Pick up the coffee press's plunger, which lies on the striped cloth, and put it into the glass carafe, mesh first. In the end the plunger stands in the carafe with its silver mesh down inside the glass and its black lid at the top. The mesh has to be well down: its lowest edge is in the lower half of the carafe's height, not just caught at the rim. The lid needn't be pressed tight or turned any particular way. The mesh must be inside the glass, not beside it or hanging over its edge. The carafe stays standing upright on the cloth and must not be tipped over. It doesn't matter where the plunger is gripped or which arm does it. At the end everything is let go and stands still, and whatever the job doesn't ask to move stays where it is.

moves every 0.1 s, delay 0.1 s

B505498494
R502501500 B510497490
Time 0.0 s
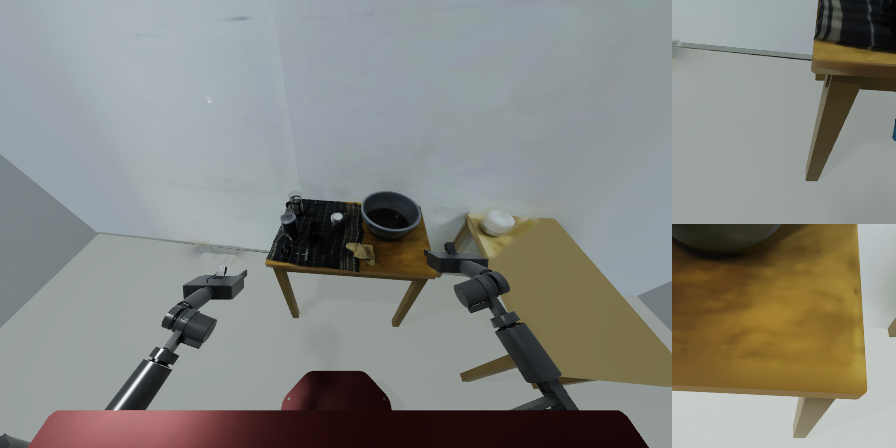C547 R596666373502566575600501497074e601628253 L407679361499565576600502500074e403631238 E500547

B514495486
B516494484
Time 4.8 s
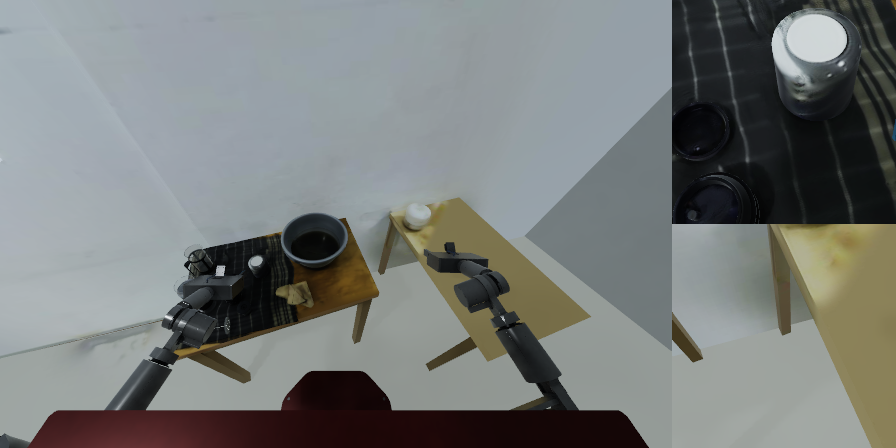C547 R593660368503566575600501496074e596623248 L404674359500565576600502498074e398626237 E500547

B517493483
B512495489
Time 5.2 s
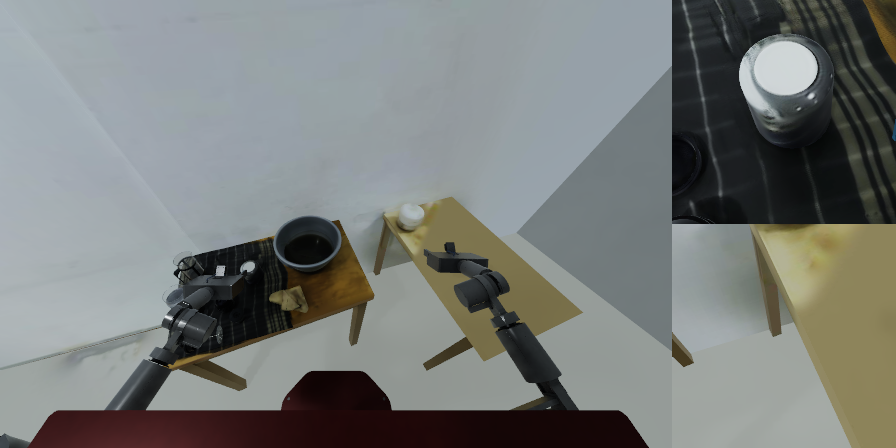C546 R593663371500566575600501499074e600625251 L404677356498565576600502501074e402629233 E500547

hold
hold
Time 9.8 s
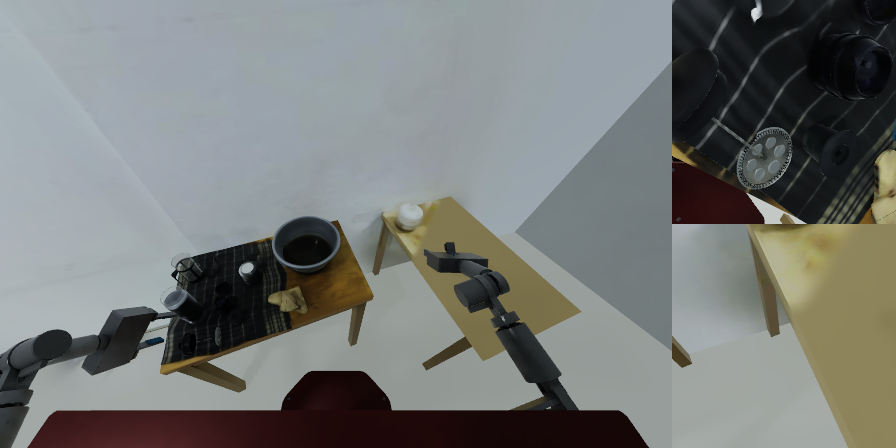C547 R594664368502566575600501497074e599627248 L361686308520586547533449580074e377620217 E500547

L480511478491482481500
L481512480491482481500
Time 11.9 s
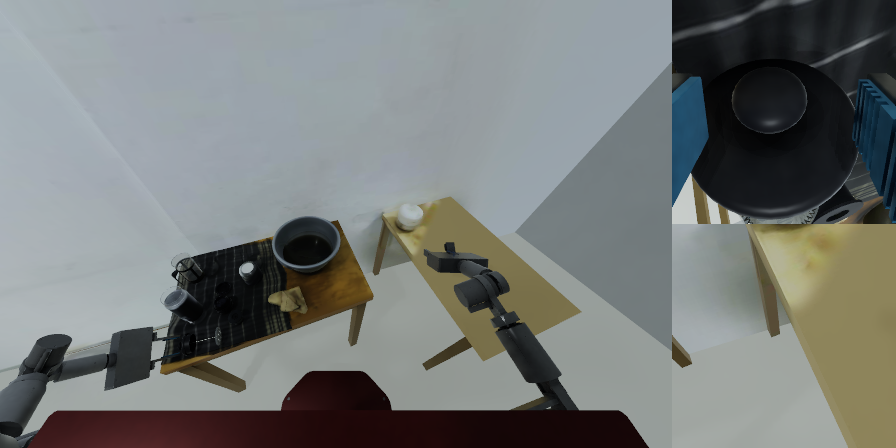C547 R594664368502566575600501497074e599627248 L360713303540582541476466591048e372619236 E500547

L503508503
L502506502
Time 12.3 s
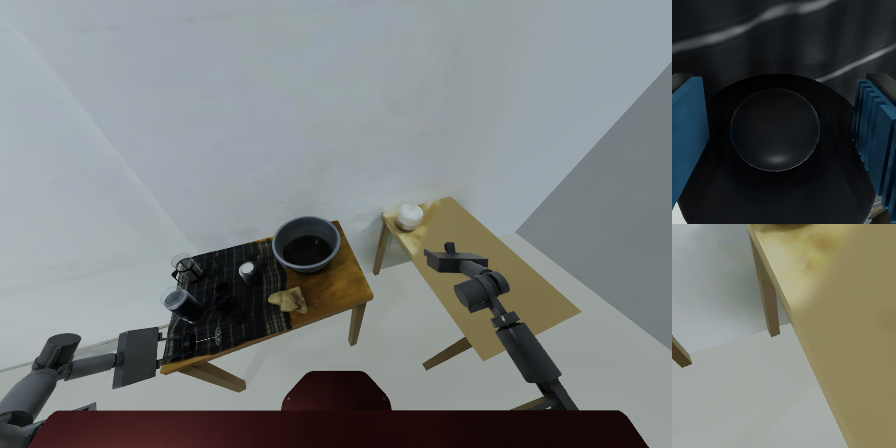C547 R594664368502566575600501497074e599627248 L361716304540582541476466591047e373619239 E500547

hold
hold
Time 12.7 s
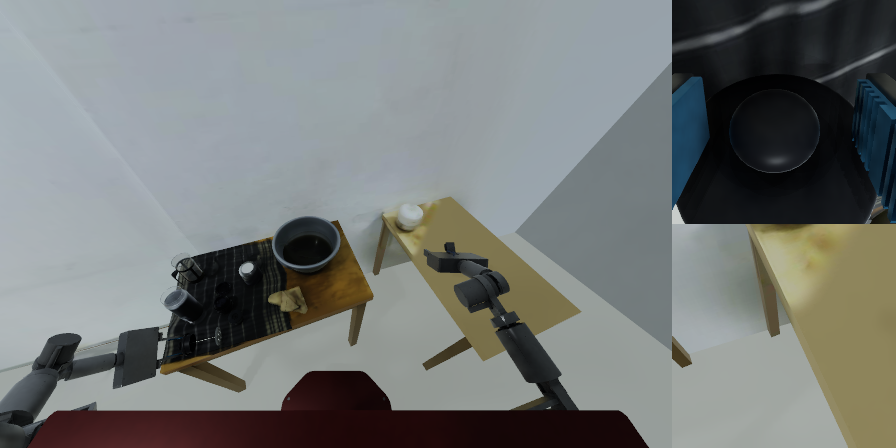C547 R594664368502566575600501497074e599627248 L361716304540582541476466591036e373619240 E500547

L500500500500500500475
L500500500500500500475
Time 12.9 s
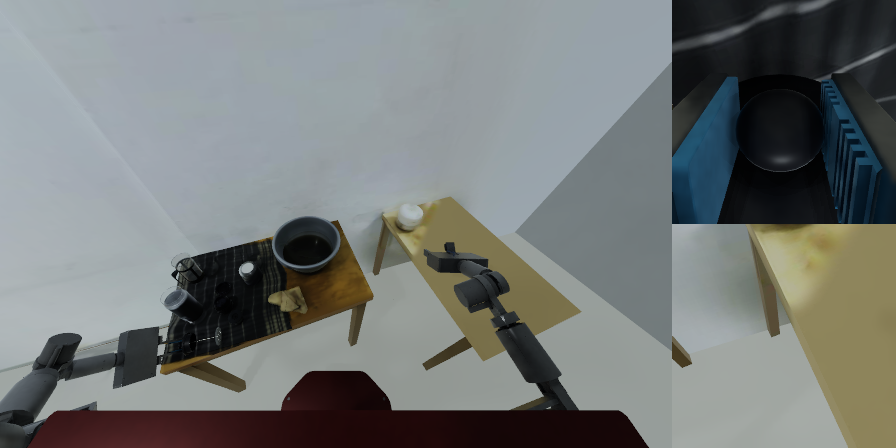C547 R594664368502566575600501497074e599627248 L361716304540582541476466591026e373619240 E500547

L500500500500500500475
L500490500
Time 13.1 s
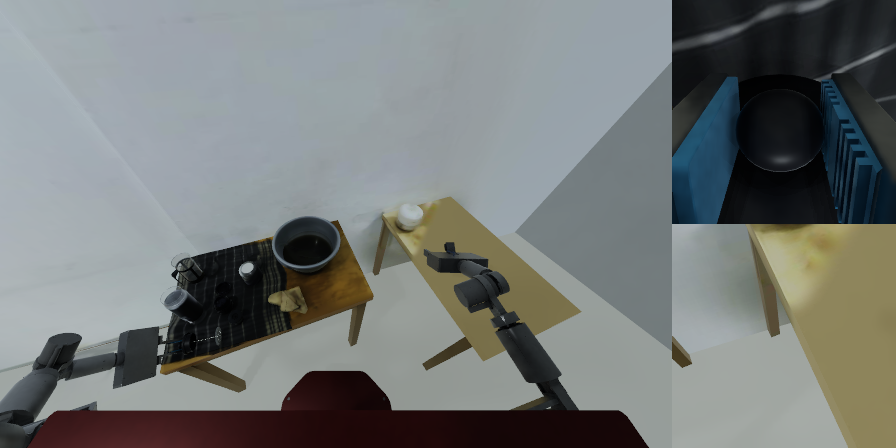C547 R594664368502566575600501497074e599627248 L361716304540582541476466591026e373619239 E500547

L499481500
L499467501
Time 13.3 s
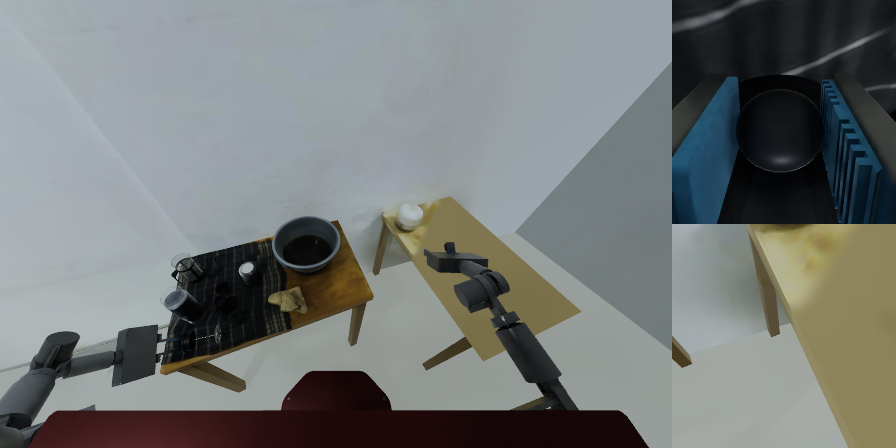C547 R594664368502566575600501497074e599627248 L361713305540582542476465591026e373619237 E500547

L499456502
L498449504501503503490
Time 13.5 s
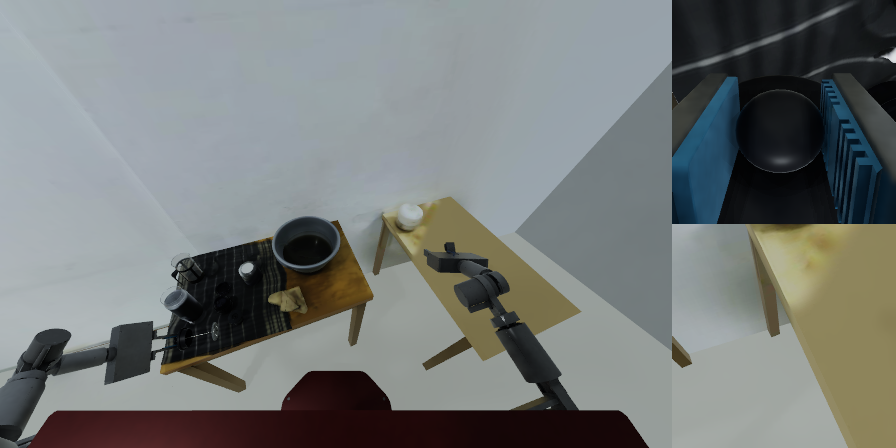C547 R594664368502566575600501497074e599627248 L362704306540581542476466591026e373619233 E500547

L497444507503505506490
L495445511505509511490
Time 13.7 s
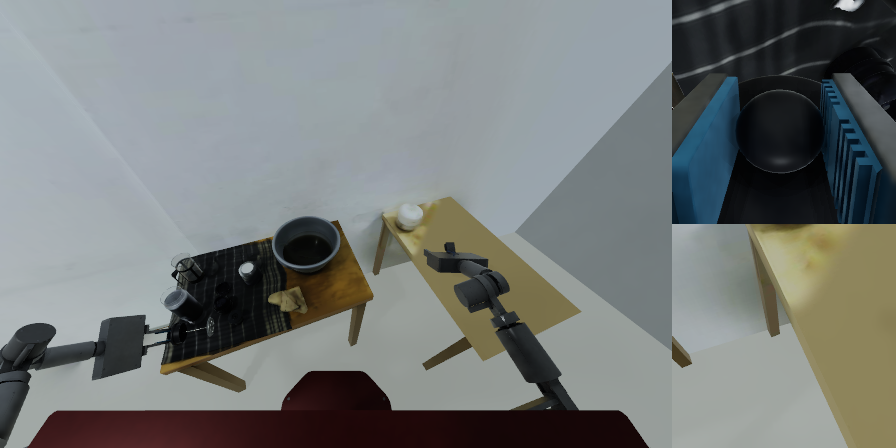C547 R594664368502566575600501497074e599627248 L362693307539582542480464591026e373619229 E500547

L493446516506513514490
L492447522507514516490
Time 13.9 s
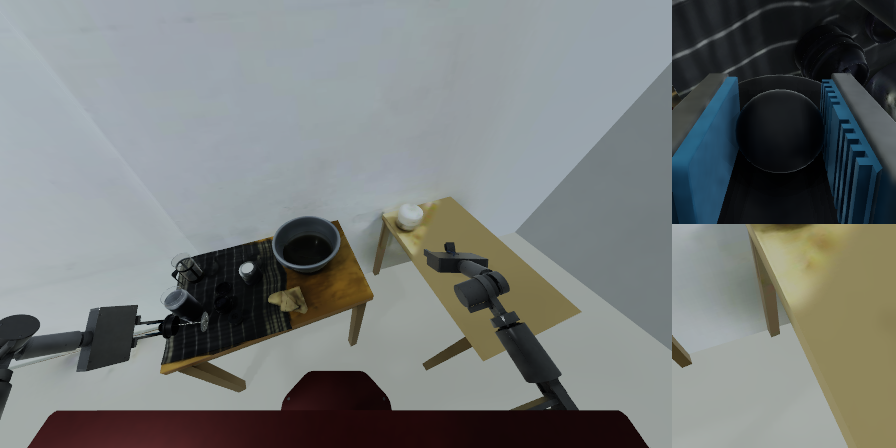C547 R594664368502566575600501497074e599627248 L360677311534584542494457590026e370618227 E500547

L491449525508515518490
L489453530508516519490
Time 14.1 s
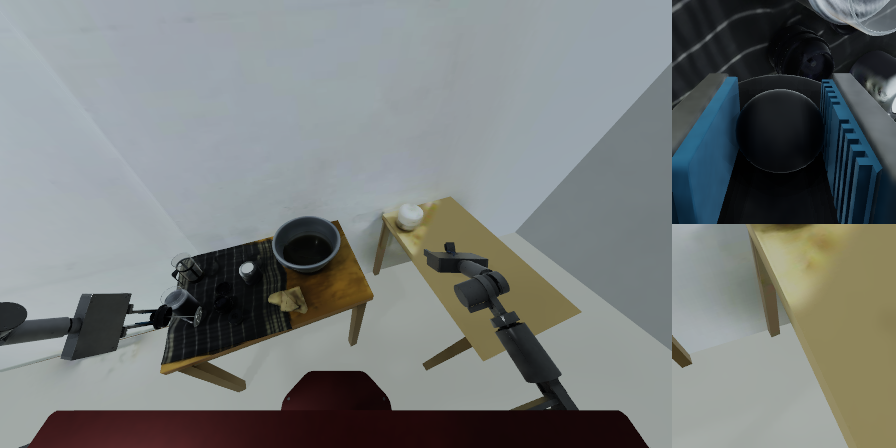C547 R594664368502566575600501497074e599627248 L358669315529585544506453588026e368616228 E500547

L487457535508516519490
L486462540508516518490
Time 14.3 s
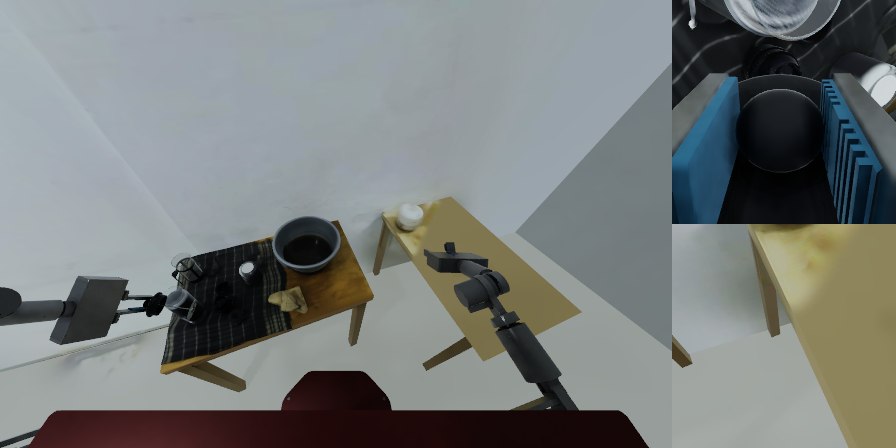C547 R594664368502566575600501497074e599627248 L356659322522586546524450583026e364613232 E500547

L485466544508517518490
L484473548508517519490
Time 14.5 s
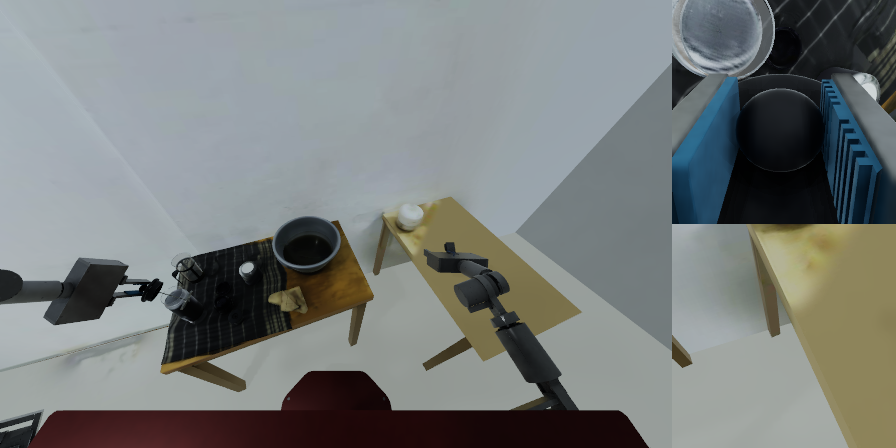C547 R594664368502566575600501497074e599627248 L353651331516586549541450576026e359609237 E500547

L483479550508516519490
L483486551508516518490
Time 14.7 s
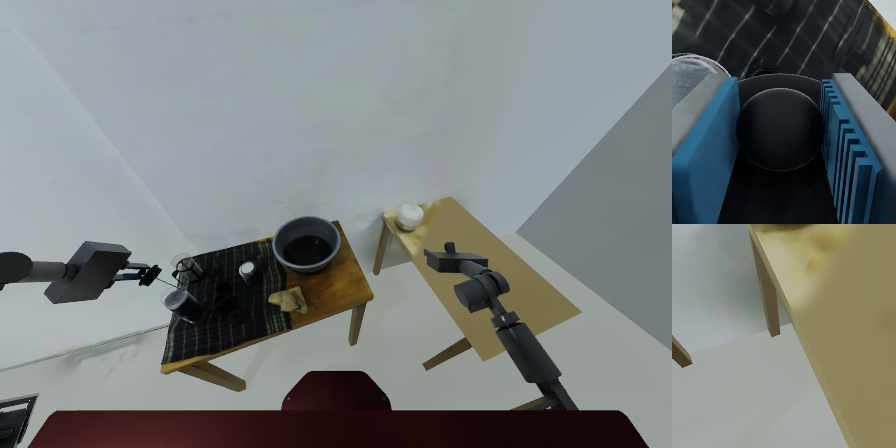C547 R594664368502566575600501497074e599627248 L349646341510585552558452566026e356604244 E500547

L483491552509516518490
L483500552508515518490
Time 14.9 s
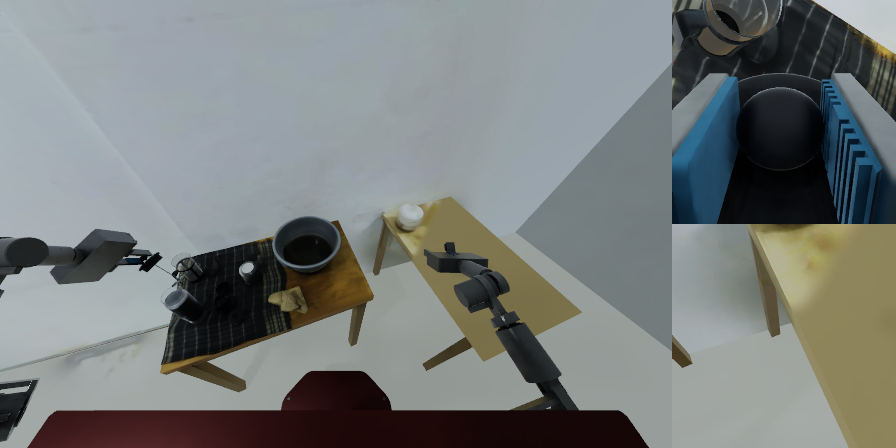C547 R594664368502566575600501497074e599627248 L345644353505582557572458555026e354600250 E500547

L483507551508515518490
L486510545508514516490
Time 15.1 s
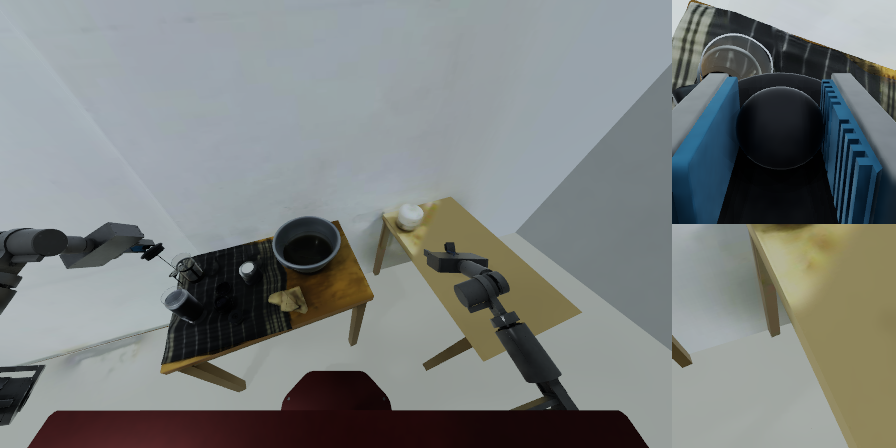C547 R594664368502566575600501497074e599627248 L341644364500579561584466543026e354598256 E500547

L488515539507513514490
L492516526505509511490
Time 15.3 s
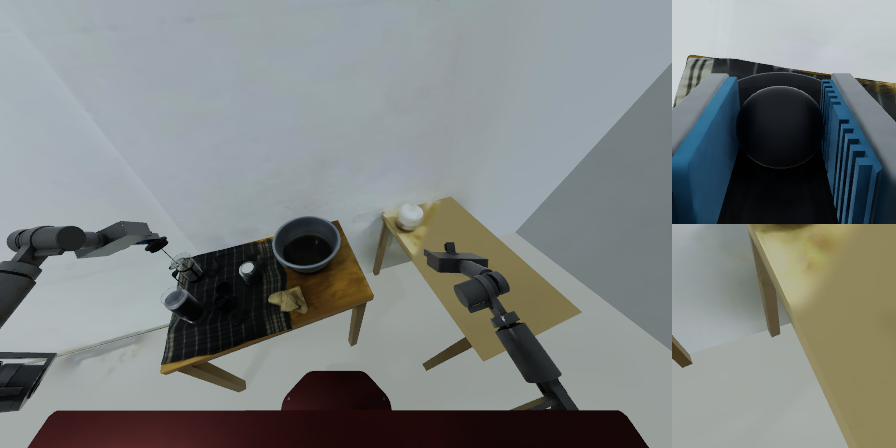C547 R594664368502566575600501497074e599627248 L338647373498575566591475532026e356597261 E500547

L496511516504506507490
L498506508501503503490
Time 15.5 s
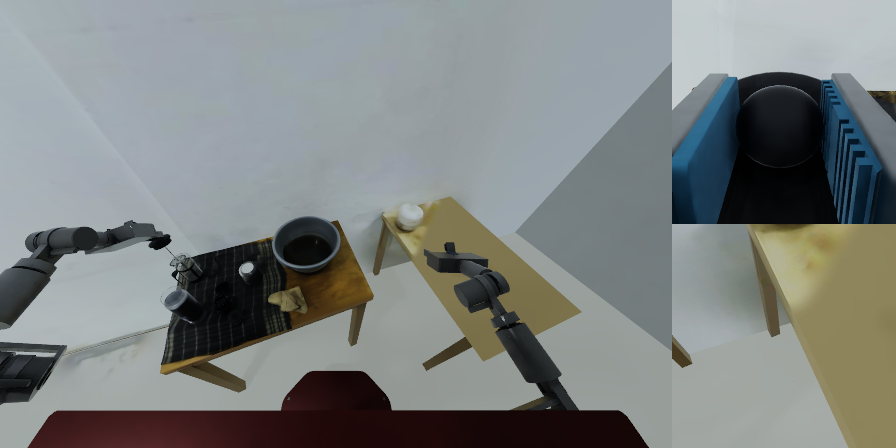C547 R594664368502566575600501497074e599627248 L337651378497573568595481525026e357597264 E500547

L500501502
hold
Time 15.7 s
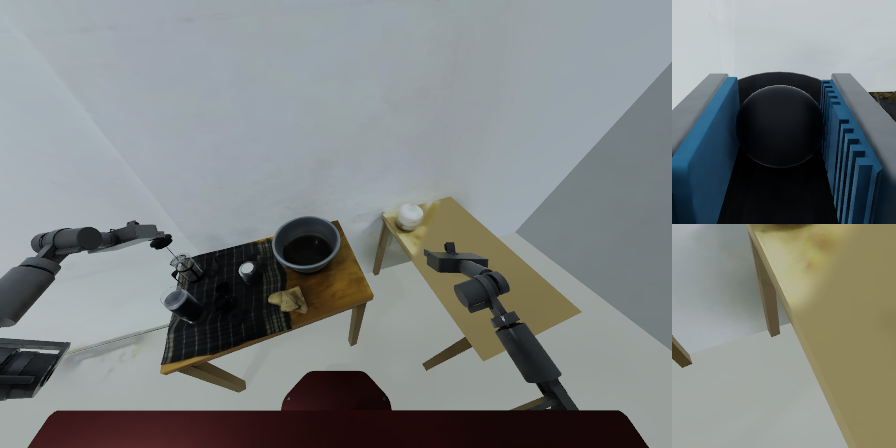C547 R594664368502566575600501497074e599627248 L336652379497573569595482524026e358597265 E500547

hold
hold
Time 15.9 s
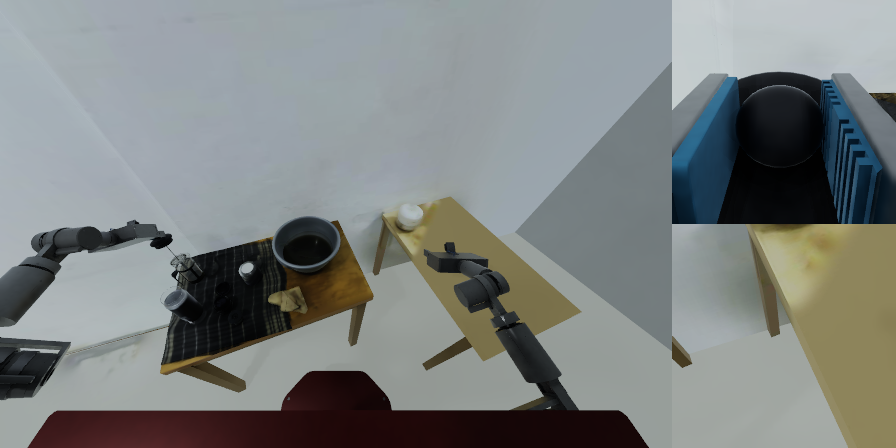C547 R594664368502566575600501497074e599627248 L336651379497572569595482524026e358597265 E500547

hold
L501502501502500501490
L502505502504500501490
L499509502
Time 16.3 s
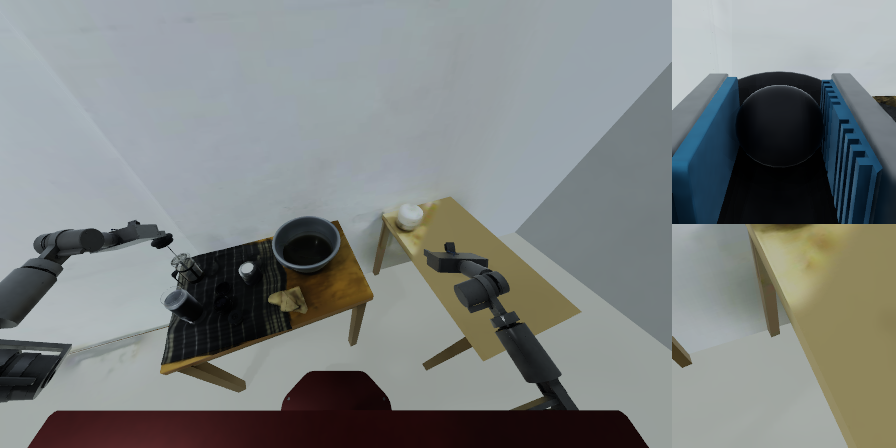C547 R594664368502566575600501497074e599627248 L337652380496571570596482523026e358598264 E500547

L495510503
L494510505
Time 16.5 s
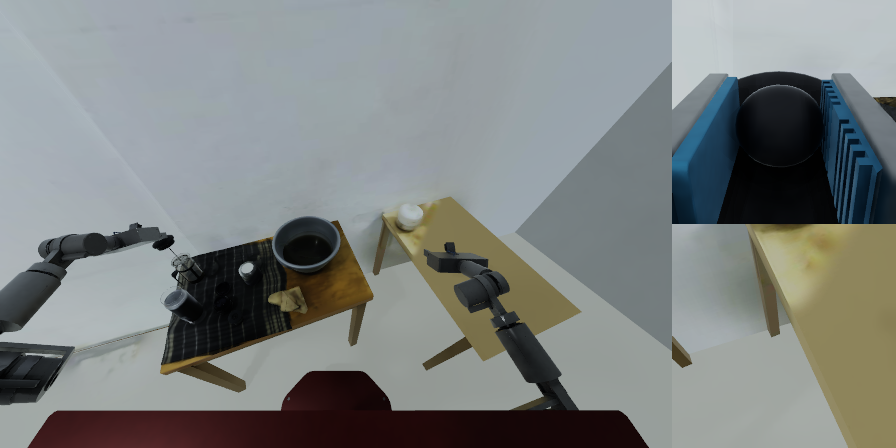C547 R594664368502566575600501497074e599627248 L336654380496570571596482523026e359599264 E500547

L494509506
L493510505
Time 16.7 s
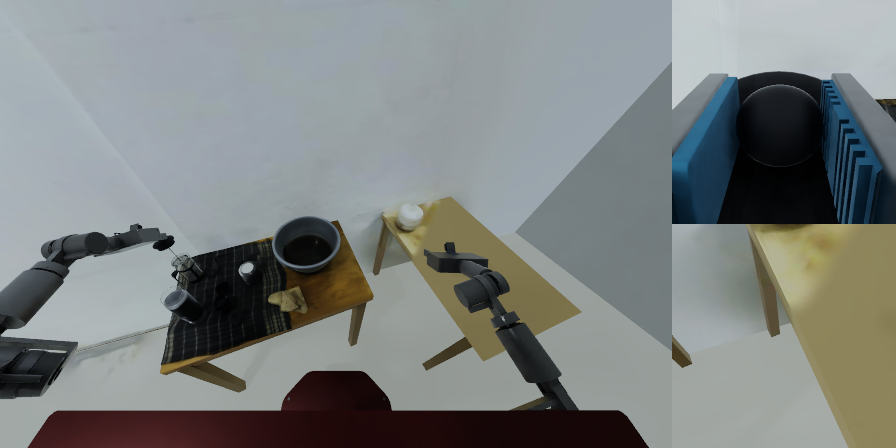C547 R594664368502566575600501497074e599627248 L334657381496570571596482523026e359598266 E500547

L494509506
L496509504
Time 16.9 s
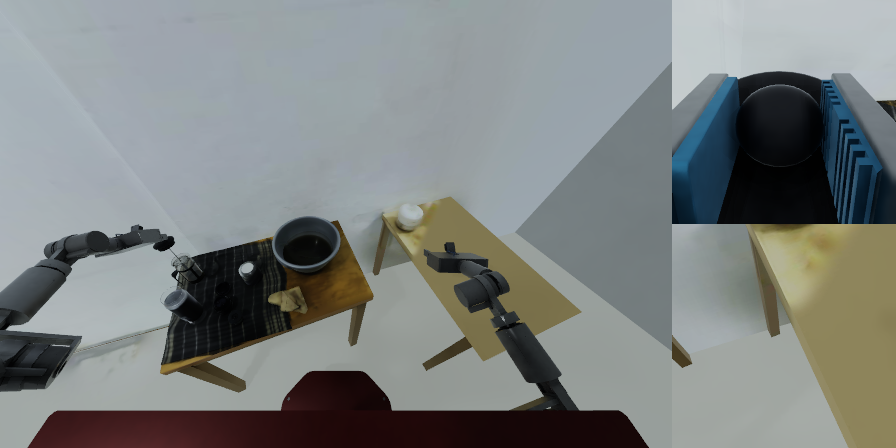C547 R594664368502566575600501497074e599627248 L333659382496570571596482523026e360597268 E500547

L499509502
L501511500501500501490
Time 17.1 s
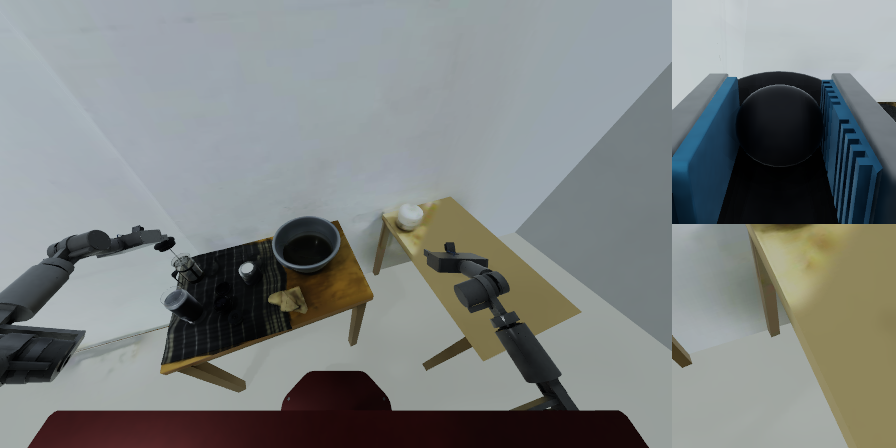C547 R594664368502566575600501497074e599627248 L332661383496570571596482523026e361596270 E500547

L503512498502500503490
L505514496503500504490
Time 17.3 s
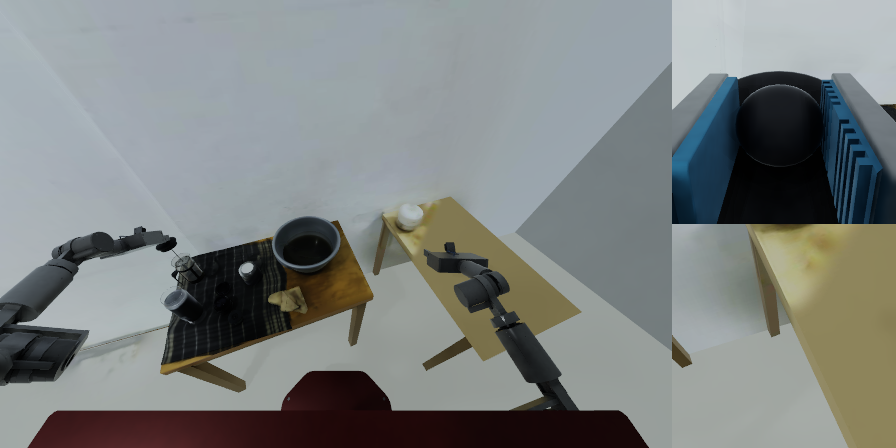C547 R594664368502566575600501497074e599627248 L333663383495569572596483523026e362598270 E500547

L506514495504500505490
L506517494504500506490
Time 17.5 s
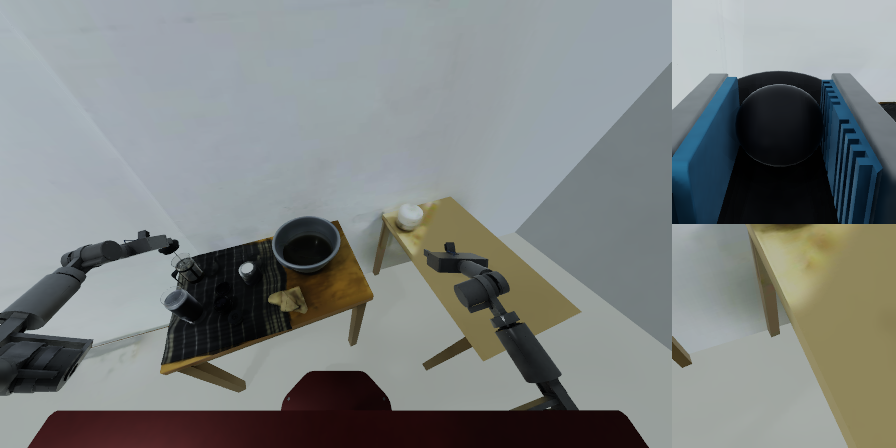C547 R594664368502566575600501497074e599627248 L334666382493567574596486523026e363601267 E500547

L506519494505500507490
L507520493504500507490
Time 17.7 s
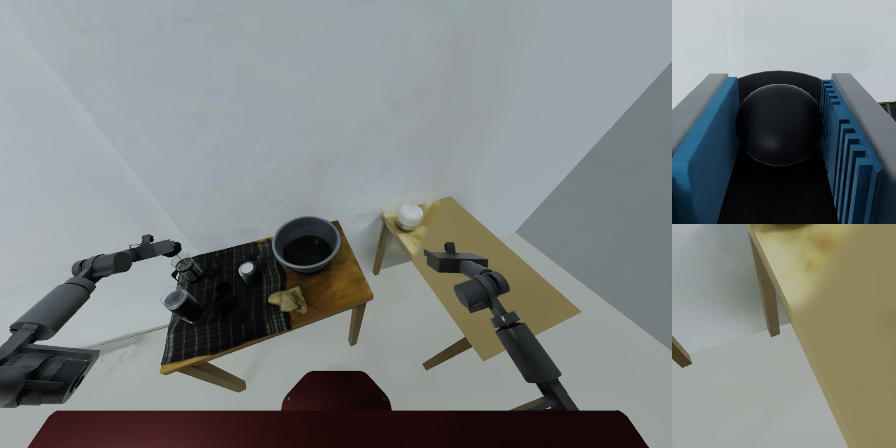C547 R594664368502566575600501497074e599627248 L335669381489564576597489522026e366606264 E500547

L507519494504500506490
L507519495504500505490
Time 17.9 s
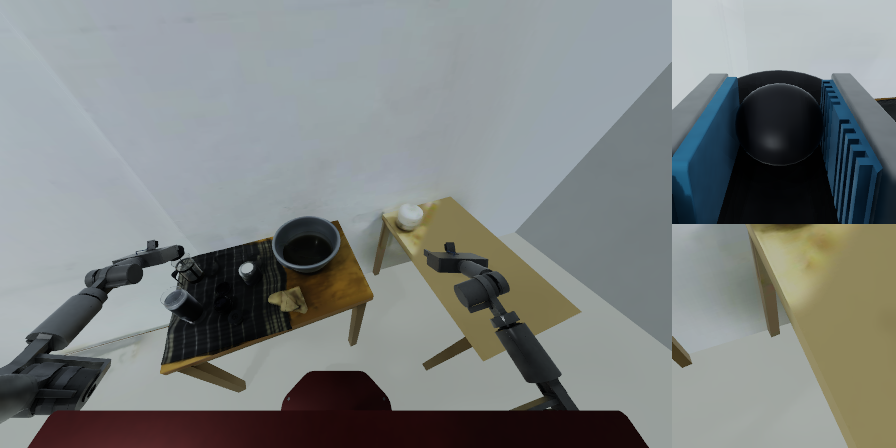C547 R594664368502566575600501497074e599627248 L337673380486560579597494522026e370610262 E500547

L506518495504500505490
L505516497503500504490
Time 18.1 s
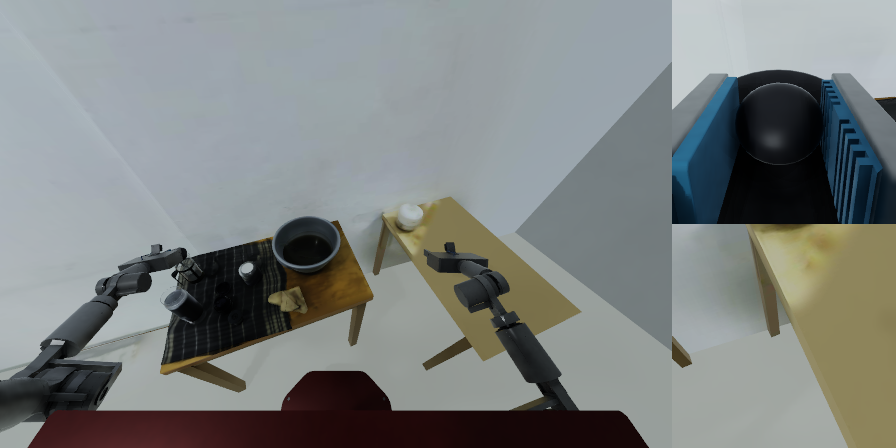C547 R594664368502566575600501497074e599627248 L338677379484557581598497522026e374613261 E500547

L503515498502500503490
L502511498
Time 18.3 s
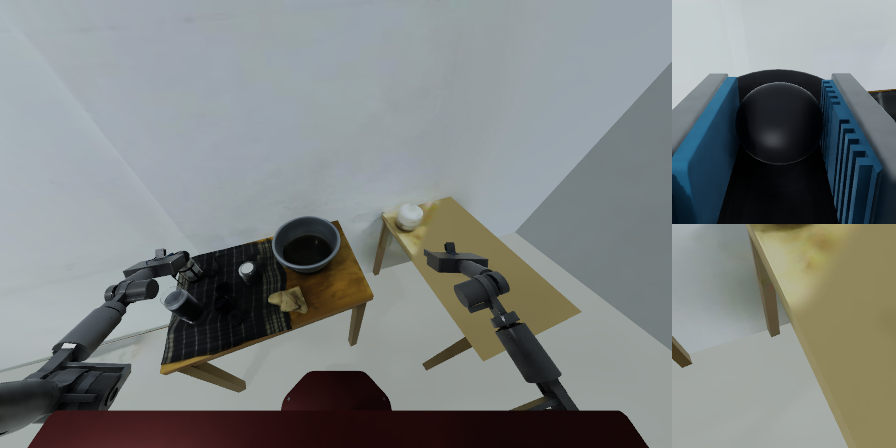C547 R594664368502566575600501497074e599627248 L339681378482555582598499522026e376615261 E500547

L501506500501500501490
L500503501
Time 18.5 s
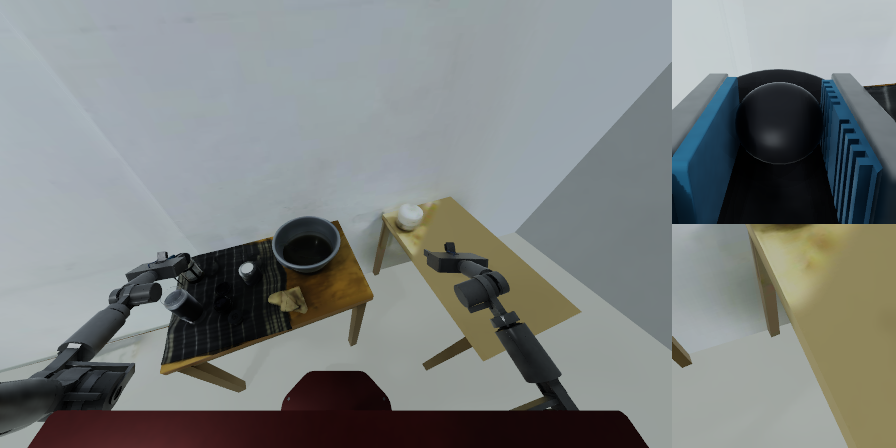C547 R594664368502566575600501497074e599627248 L339683378482554582598500522026e377615261 E500547

hold
hold
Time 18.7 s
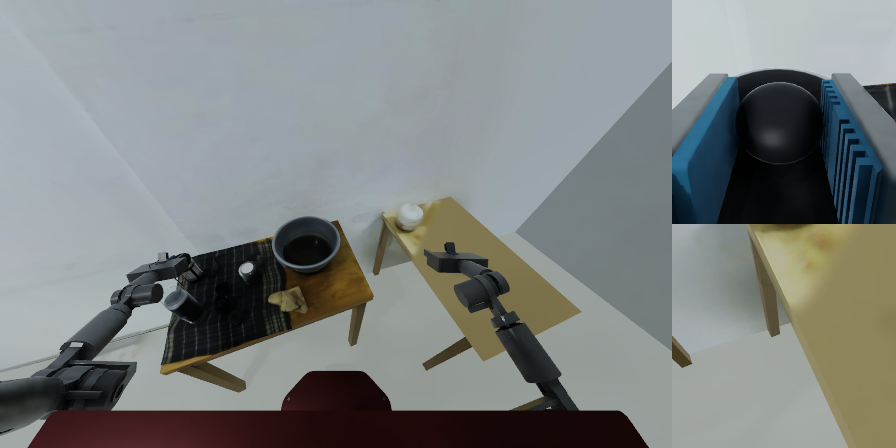C547 R594664368502566575600501497074e599627248 L339684378481554582597500522026e378615262 E500547

hold
hold
L500500499500500500515
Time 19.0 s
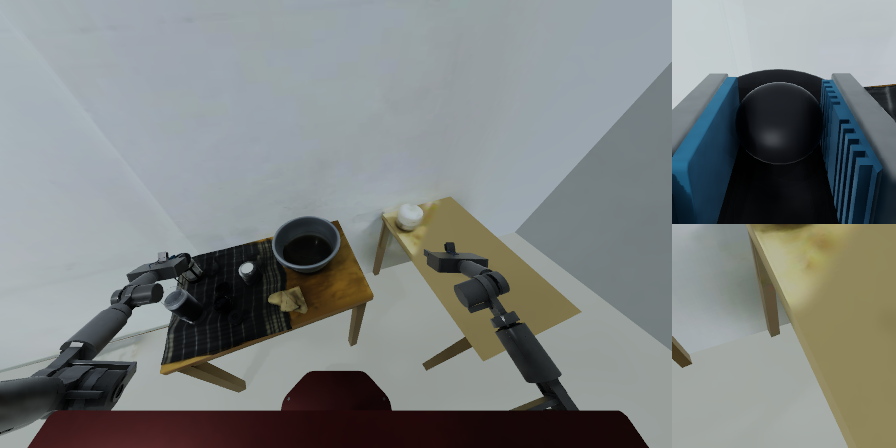C547 R594664368502566575600501497074e599627248 L339684378481554582597500522026e378615262 E500547

L500500500500500500515
L500500500500500500508
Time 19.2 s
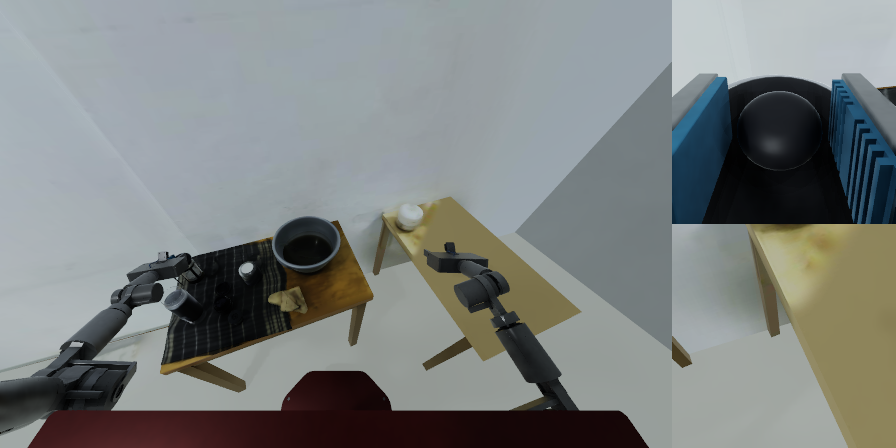C547 R594664368502566575600501497074e599627248 L339683378481554582598500522037e378615262 E500547

hold
hold
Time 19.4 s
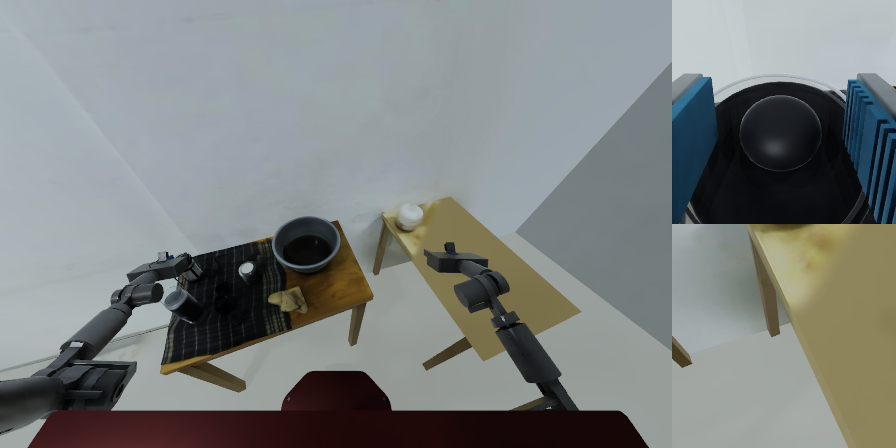C547 R594664368502566575600501497074e599627248 L339683378481554582598500522041e378615262 E500547

hold
L501495497
L501489494
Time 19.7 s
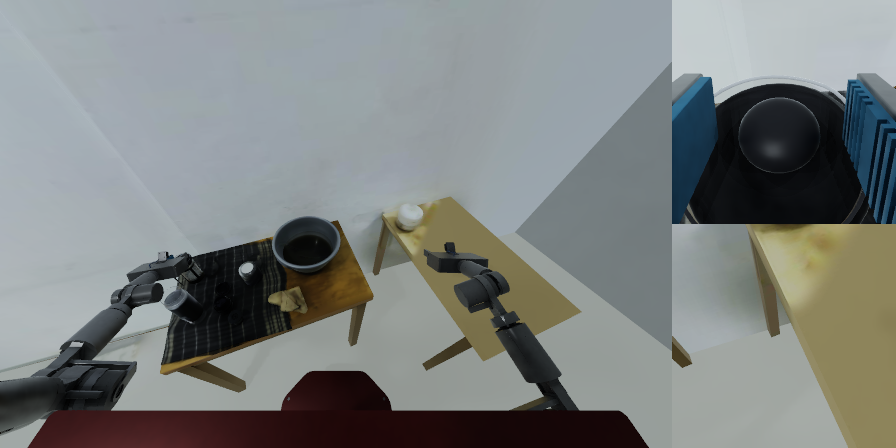C547 R594664368502566575600501497074e599627248 L339682378482553582598500522041e378616261 E500547

L502481488500500500514
L503474483500500500514
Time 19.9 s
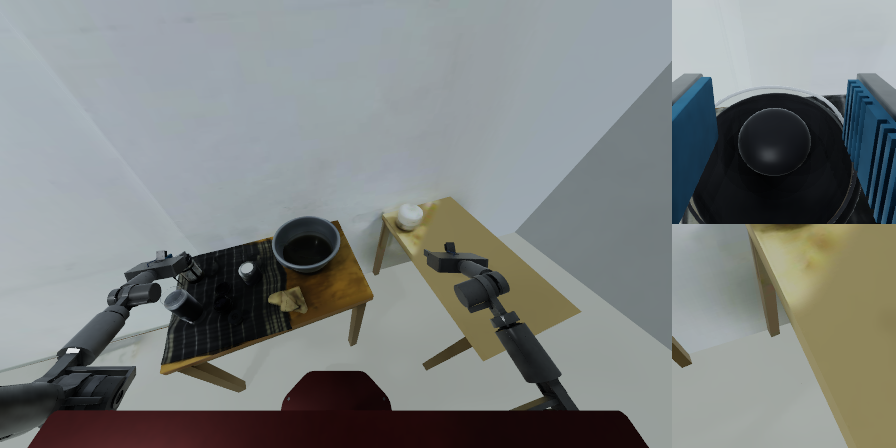C547 R594664368502566575600501497074e599627248 L340679377482553583598500522046e378617257 E500547

L504469480500500500517
L505466478500500500513
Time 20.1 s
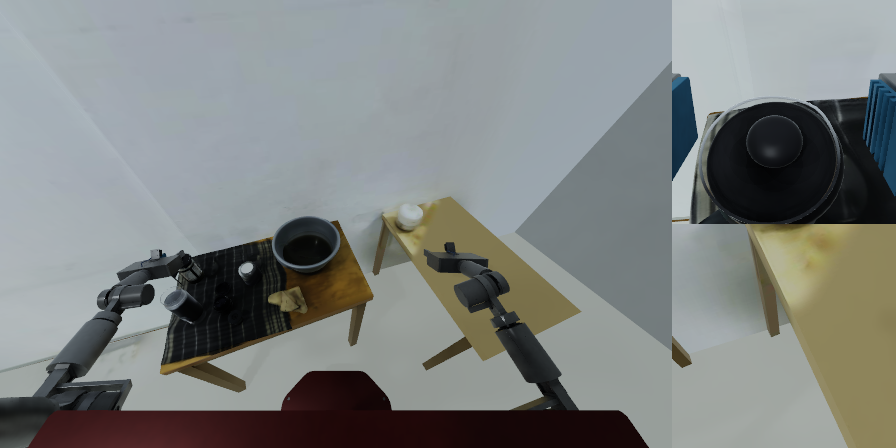C547 R594664368502566575600501497074e599627248 L341672373482553583598500522060e379620251 E500547

L504473481499500500509
L502480486499500500506
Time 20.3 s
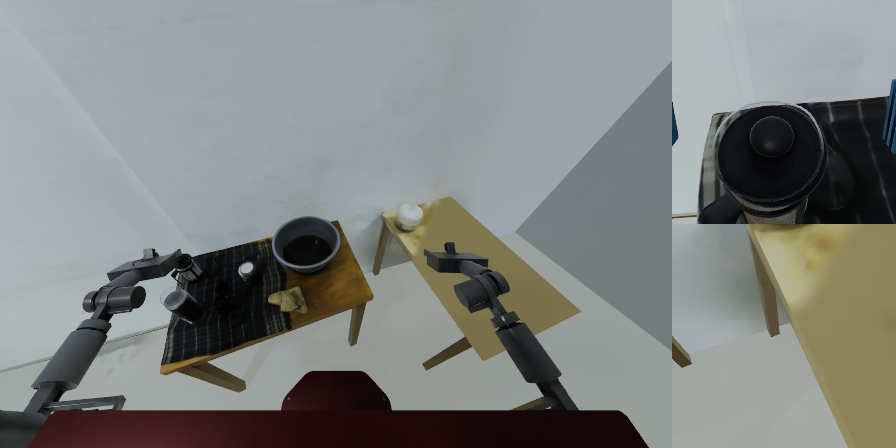C547 R594664368502566575600501497074e599627248 L342665369482553583598499522070e378621245 E500547

L501490493
L500499498
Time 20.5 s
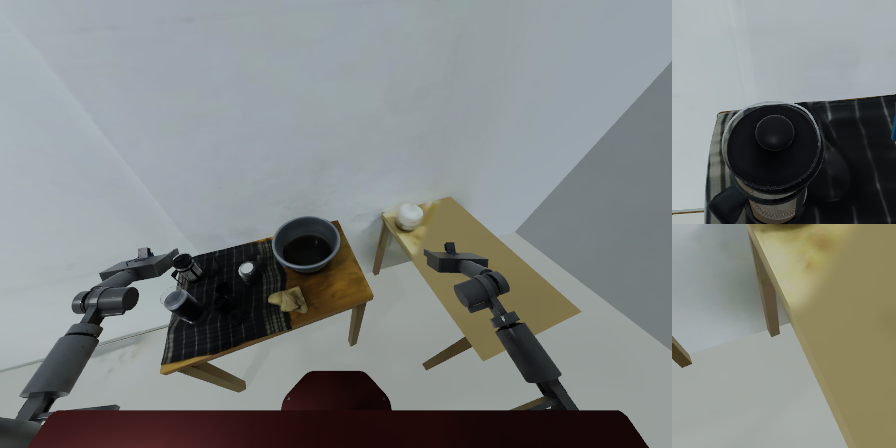C547 R594664368502566575600501497074e599627248 L342661366482553583598500522073e378621242 E500547

hold
hold
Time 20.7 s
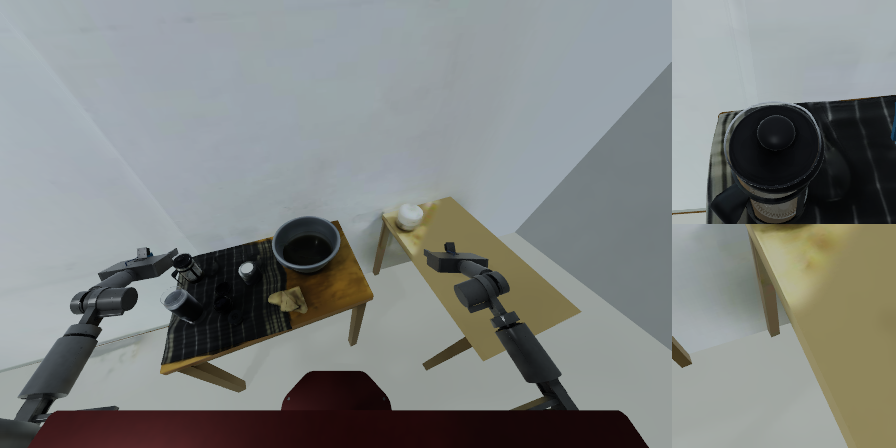C547 R594664368502566575600501497074e599627248 L342661366482553583598500522073e378621242 E500547

hold
hold
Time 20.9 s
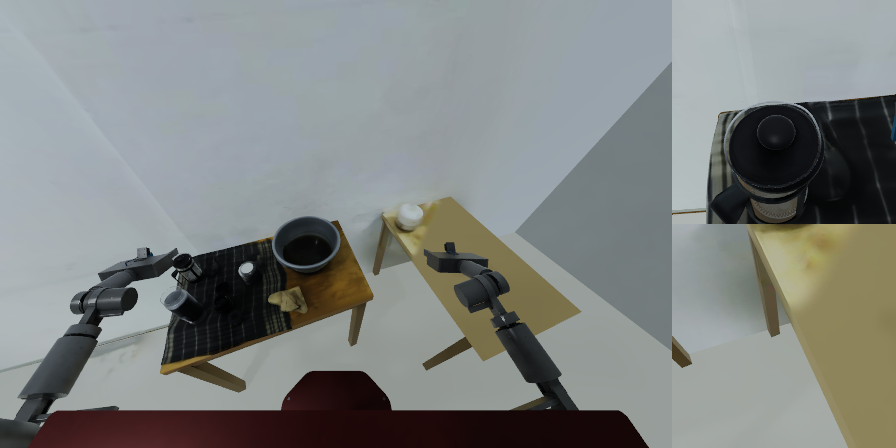C547 R594664368502566575600501497074e599627248 L342661366482553583598500522073e378621242 E500547

hold
hold
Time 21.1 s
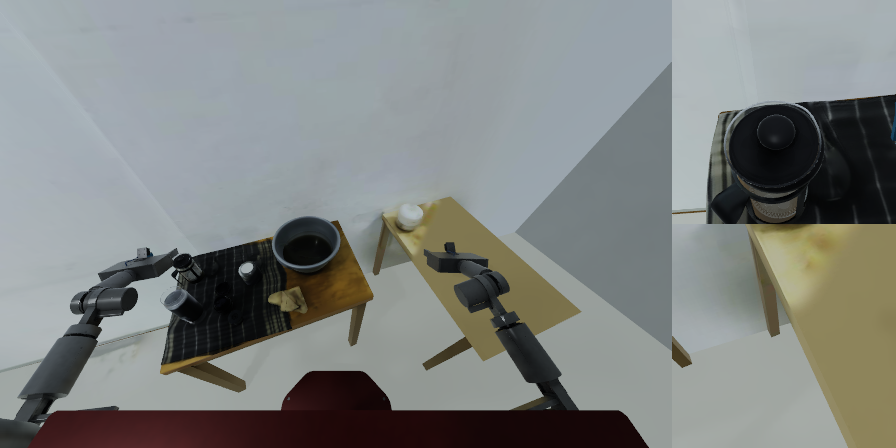C547 R594664368502566575600501497074e599627248 L342661366482553583598500522073e378621242 E500547

hold
hold
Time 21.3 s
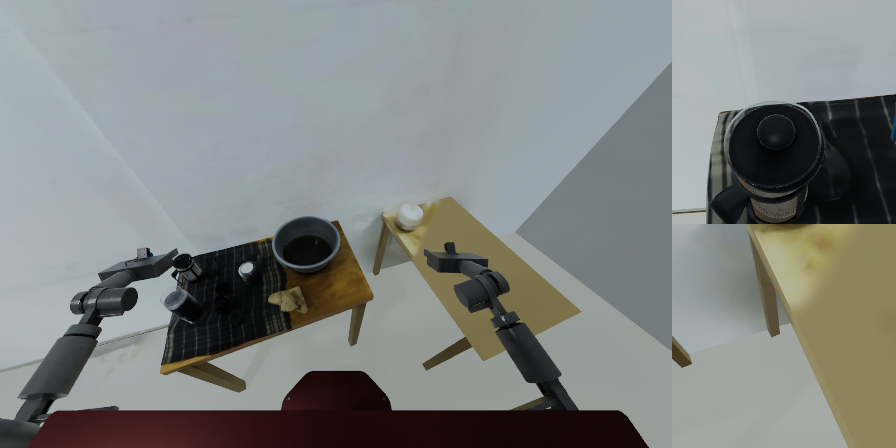C547 R594664368502566575600501497074e599627248 L342661366482553583598500522073e378621242 E500547

hold
hold
